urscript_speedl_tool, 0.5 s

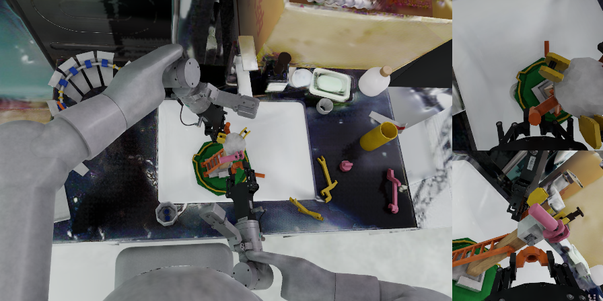R 156 830 217, -9 16 98, 62 -77 18, 41. L 114 849 336, 50 86 -13, -25 0 -97, 12. Camera 881, 14 94 31, 99 -15 0

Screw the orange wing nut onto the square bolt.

speedl(in_tool([0.002, 0.003, 0.014, -0.01, -0.04, 0.01]), a=5) # right
rq_move(255) # right
speedl(in_tool([0.000, -0.001, 0.000, 0.00, 0.00, 0.00]), a=5) # left
rq_move(255) # left
